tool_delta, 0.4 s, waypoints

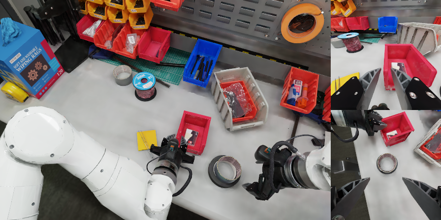R 257 621 151, -25 95 20, 62 -1 78, 82. L 45 715 306, 26 47 84, 96 0 -29, 24. Camera 772, 0 86 51, 100 0 0

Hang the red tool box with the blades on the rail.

R500500500500500500501 L500501500500500500476
